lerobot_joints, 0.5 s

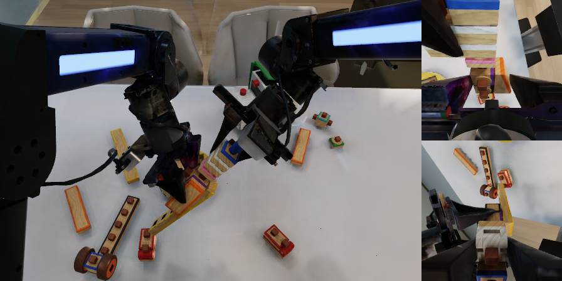R joints 15 115 85 -59 -46 -143, 330 -29 276, -22 71 -67, -47 -68 -56, 31. L joints -27 127 98 -76 23 -94, 299 34 232, -40 -26 -88, -89 36 30, 57. Camera 5 27 702, 64 -7 -76, -11 -99 0
{"right_j1.pos": 14.7, "right_j2.pos": 115.5, "right_j3.pos": 85.4, "right_j4.pos": -59.4, "right_j5.pos": -46.1, "right_j6.pos": -142.7, "right_grip.pos": 37, "left_j1.pos": -27.4, "left_j2.pos": 126.9, "left_j3.pos": 97.9, "left_j4.pos": -75.5, "left_j5.pos": 23.2, "left_j6.pos": -93.8, "left_grip.pos": 68}

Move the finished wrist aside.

{"right_j1.pos": 14.8, "right_j2.pos": 116.4, "right_j3.pos": 85.4, "right_j4.pos": -59.9, "right_j5.pos": -46.6, "right_j6.pos": -143.7, "right_grip.pos": 0, "left_j1.pos": -27.4, "left_j2.pos": 126.9, "left_j3.pos": 97.9, "left_j4.pos": -75.5, "left_j5.pos": 23.2, "left_j6.pos": -93.8, "left_grip.pos": 20}
